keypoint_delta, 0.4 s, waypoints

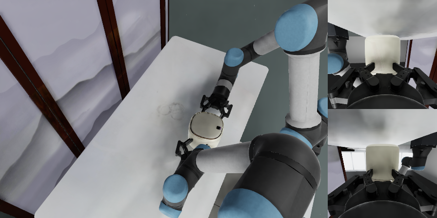R 191 897 569, -42 0 -91, 91 0 -42, 62. L 132 897 449, 43 0 90, -90 0 43, 62. Camera 1017, -1 83 56, 100 1 0

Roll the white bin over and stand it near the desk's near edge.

R537506477483500519467500507 L501506495523500498522500478
